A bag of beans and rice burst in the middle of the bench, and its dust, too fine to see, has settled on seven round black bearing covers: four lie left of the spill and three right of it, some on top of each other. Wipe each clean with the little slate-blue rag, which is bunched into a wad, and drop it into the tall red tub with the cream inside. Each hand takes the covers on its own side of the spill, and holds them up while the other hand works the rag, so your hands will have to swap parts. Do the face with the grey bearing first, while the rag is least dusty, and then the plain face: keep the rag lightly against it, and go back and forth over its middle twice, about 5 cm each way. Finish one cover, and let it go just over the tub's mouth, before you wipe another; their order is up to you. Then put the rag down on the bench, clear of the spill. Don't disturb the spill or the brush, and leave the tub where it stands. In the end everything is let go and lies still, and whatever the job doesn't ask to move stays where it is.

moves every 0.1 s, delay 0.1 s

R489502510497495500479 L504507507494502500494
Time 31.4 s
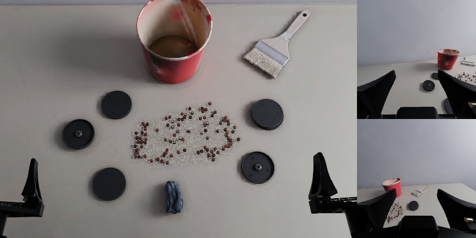C566 R575649300490501600599513509100 L431655299503507600600508496100

R478505521493490500479 L508514515488504501494
R473504525493488500488 L509516518486505501500
R470504522494489500500 L511513520488505501500
R467505519495489500500 L512512521489505501500
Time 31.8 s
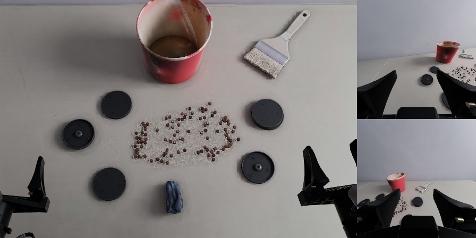C566 R569653306480511597597513519080 L433662303506522597599509492095

R464508518495489500500 L513513523489506501500
R473503513497492501500 L510508518492505501500
R473505508497493500500 L511510519492505501500
R470510503496492499500 L512514520491506500500
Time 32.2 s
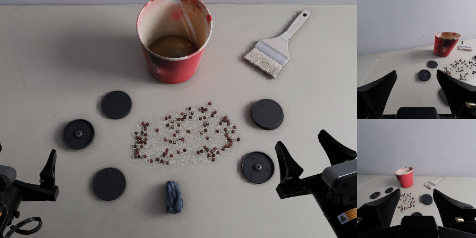C566 R557658311466520592594516531080 L436668309511537592598509485095

R464516501495491498500 L514518523489507500500
R474510502497494499500 L511512519493506500500
R475511500496495498500 L511512518493506500500
R471514497495494498500 L511515519492507500500
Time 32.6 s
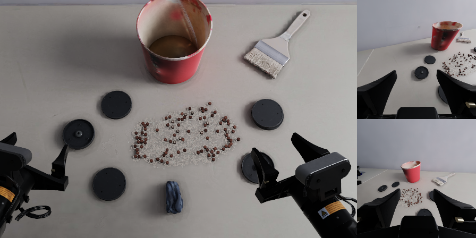C566 R548664310458527587591516539080 L440673314516547587597509478095

R465517494494493497500 L512519521491507500500
R475511497496495498500 L509514517493506500500
R474511496497497497500 L508513516494506500500
R471515494496497496500 L508515516493506499500
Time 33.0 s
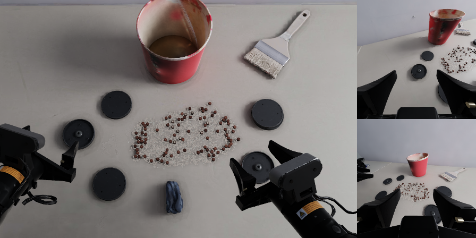C566 R538671307452536580588516545080 L443681319521557579595507470095

R465518491496497496500 L509516518493508500500
R475512495497499497500 L508512514495506500500
R474512494498500497500 L507512513496507500500
R471515493498501496500 L506513514496507499500
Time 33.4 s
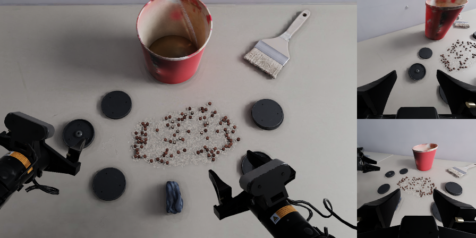C566 R529678304452544576587512547080 L445686323526563573592506462095

R465518490499501495500 L507515515495509499500
R474513494499502496500 L506510511496507499500
R474513493500503497500 L505510510497508499500
R472516491501504496500 L505511510497508499500
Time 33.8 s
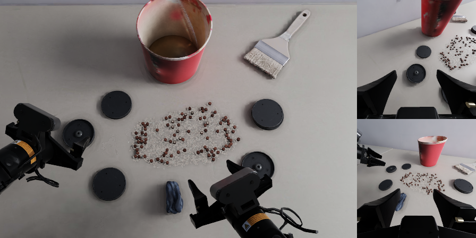C566 R520683302455548575588508547080 L446690327531567568589504454095

R469518490502504496500 L505511511496509499500
R476513493502503497500 L505508509497507499500
R480510494502503498500 L504507507497506499500
R483509495503503498500 L503507505498505499500
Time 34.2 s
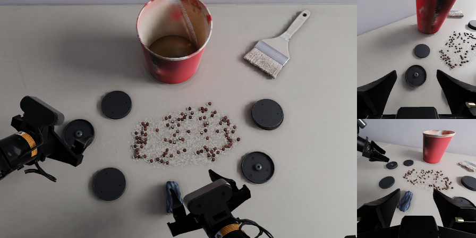C566 R511690298460550577590504544080 L448693330537569561584503446095

R484508495503503498500 L502506505498504498500
R486507496503503498500 L502505505498503498500
R489505497503502499500 L502504505499503498500
R491504498503501499500 L502503504499503499500
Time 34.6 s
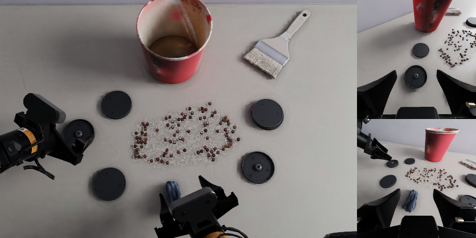C566 R506693297463550578591502542080 L448695331540570559582501443095

R492503498 L502503503
R492502498502501499500 L502502503499502499500
R492502498 L502503503
R492502498502502499500 L502503503499502498500
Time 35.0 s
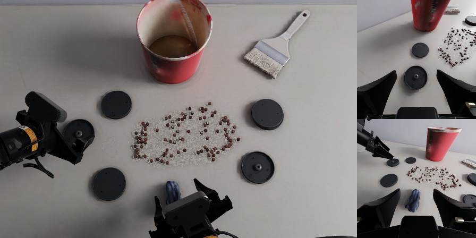C566 R504695296464550579591500541080 L448696331541571557580501440095

R495501499 L501502503
R497499500 L501501502
R498498501 L501500502
R498498501 L501500502
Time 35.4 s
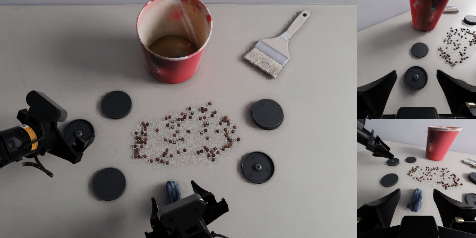C566 R503696295466550580592499540080 L448696332543571556579501439095

R498498501 L501500502
R499498501
hold
hold
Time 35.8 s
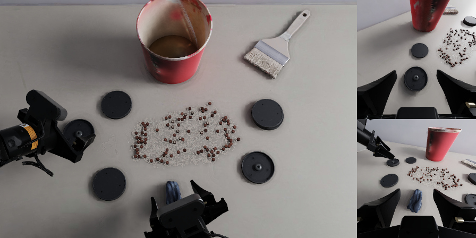C566 R502695295466549580592499539080 L449696332543571556579500439095

hold
hold
hold
R498513501500499500500 L499513501
R497526502499499501500 L499526502500499501500
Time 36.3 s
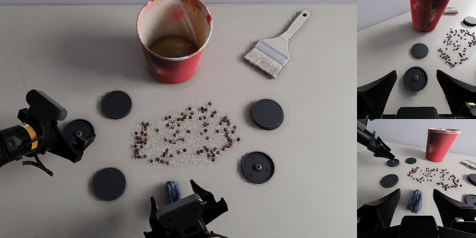C566 R502696296466548581592498540080 L449697332544571556579499439095

R497531502 L498530503
R496527501499499503500 L498528501
R498518502 L499520499
R498511503 L500513498
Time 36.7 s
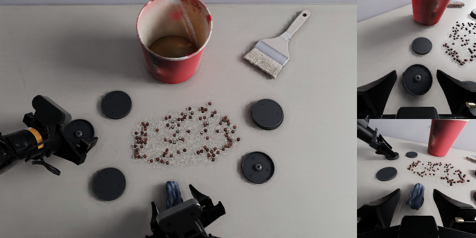C566 R502706295465549580591497541080 L448706333543571556580500440095

R498505503 L501507497
R499501503 L501503496
R499500502 L501502496
R499499502 L501502496
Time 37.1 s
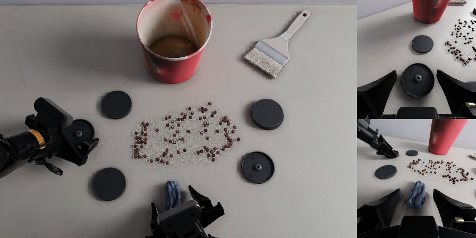C566 R502707295465549580591498541080 L448707334543571556580500440095

R500499502 L501502496
R500499502 L500501497
R500500502500500501460 L500501498500500500460
R500500501500500500460 L500500499500500500460
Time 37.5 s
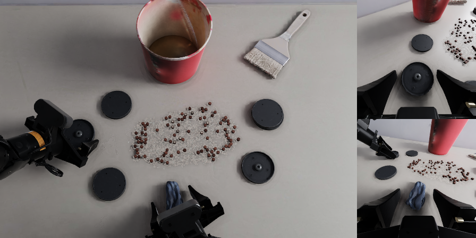C566 R502707295464549580591499541072 L448708333542571556580500440087

R500500501500500500460 L500500500500500500460
R501500500500500500460 L500500500500500500460
R501500500500500500464 L500500500500500500460
R500500500500500500466 L500500500500500500460
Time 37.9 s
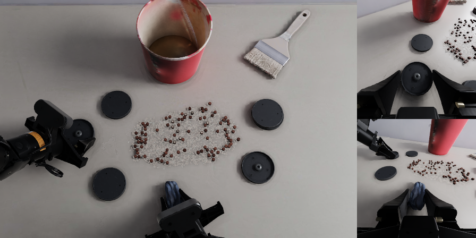C566 R501707296464548580591499541034 L448708333542571556580500440073

R500500500500500500467
R501500500500500500468
hold
R501493500 L500492500
R501485500 L500485500
R501471500 L500471500
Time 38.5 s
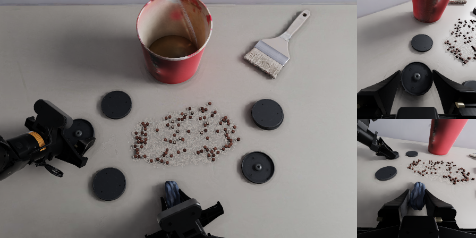C566 R501706296464548580591500541034 L448707333542571557580499441073

R503462500 L500461499
R503461501500497498490 L502459498502502502490
R502464503500493497490 L505460497503503503490
R500469505502487496490 L510465494505505504490
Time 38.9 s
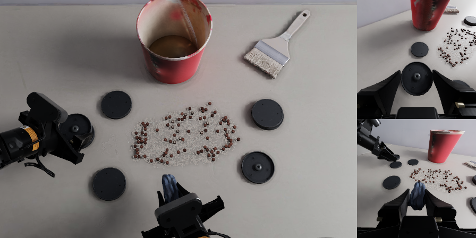C566 R500694297462546580590500543034 L449696331544570556580499439073

R498471505503484496490 L514467493506507505490
R495474504505479496490 L517471491508509506490
R493476503506477497490 L518475488508510506490
R492478502507476496490 L520479485509511506490
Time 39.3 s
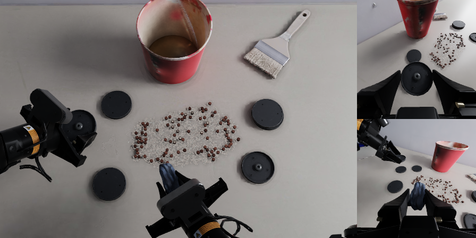C566 R500683300448544574581496559034 L455685328547568557572507431073

R492479501508475496490 L521482483510511505490
R492481499509474496490 L522485482511513506490
R493482497509474495490 L522486482512514506490
R494483495509475495490 L522486482512514505490
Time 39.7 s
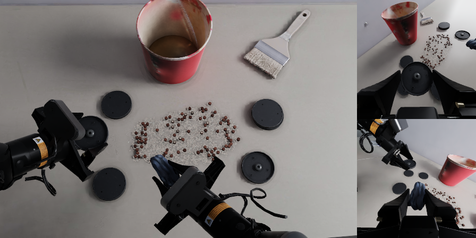C566 R497677301434540563564487576034 L463681322552565555562516423073

R496484495510476494490 L522487482512514505490
R497485494511477494490 L522489483512514505490
R498486493511478493490 L521490483513514505490
R498486493512478492490 L520490483513514504490
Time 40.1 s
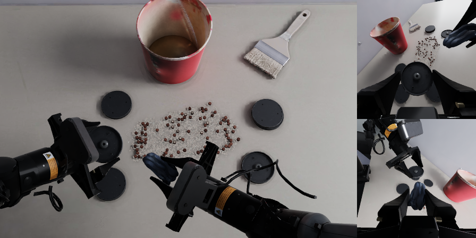C566 R496673301421539548541476588034 L471678314559561553546528416073

R497485494513479492490 L519491483513513504490
R497487496509486495490 L512493490510508503490
R498488497509488495490 L510493492509508503490
R499488499510488494490 L509493493509508503490
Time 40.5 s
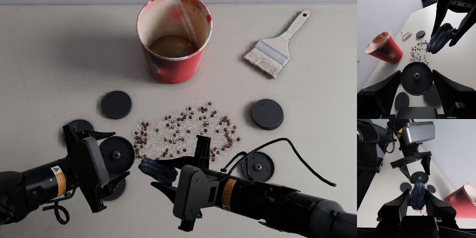C566 R495670298415541533517463591034 L477677308565557550531540414073

R499488500509490495490 L509494493508507503490
R500489500509490494490 L508494493509507502490
R500489501509492495490 L507494494508506502490
R501490502509492495490 L506494495508505502490
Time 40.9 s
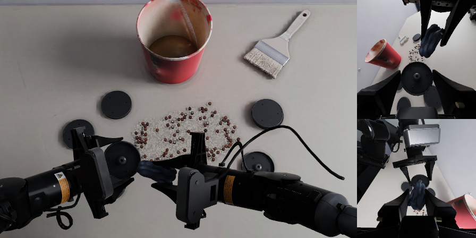C566 R495668297414544525502454589034 L480676305568555548522547415073

R500491502507494496490 L505494497506504502490
R500491503506495496490 L504494497506504502490
R500490503507495496490 L504495497506504502490
R501490504508495496490 L505495496507505502490
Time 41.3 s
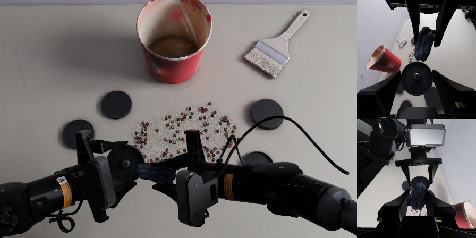C566 R495667296414547519491449585034 L482675303570554547516552416073

R501491505507496497490 L504495497506504501490
R501492505505498498490 L502495499505502500490
R500492505 L501495501
R500492505 L501494501
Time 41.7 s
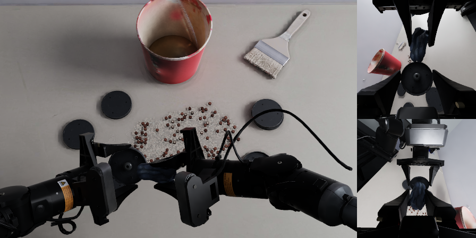C566 R495667296415550517485445582034 L483676303571553547513555418073

R500492505 L502494501
R499492505501502502490 L502494500
R499493504 L502495500
R500495503 L501497501
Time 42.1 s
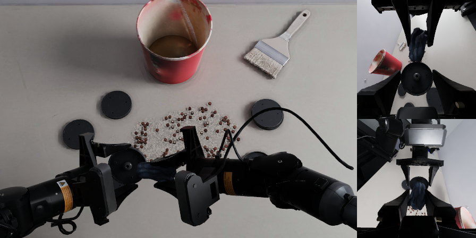C566 R495666297415549518485445582034 L483675302571552547513556418073

R500497502 L500498501
R500499502
hold
hold
